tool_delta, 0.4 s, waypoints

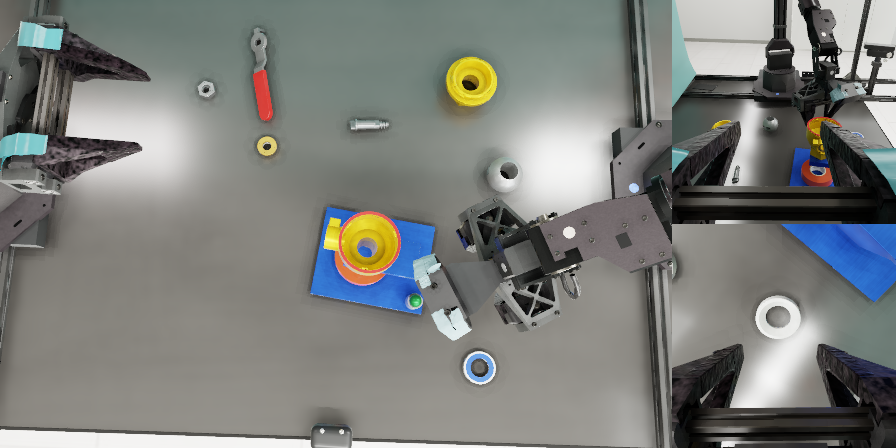R 204 754 76, -3 100 -1, -44 0 90, 58. L -176 507 194, 100 -2 -4, -4 -3 -100, 62. Camera 811, 1 98 18, 100 -1 0

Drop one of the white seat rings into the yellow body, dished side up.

R508495505500495498499 L500500500
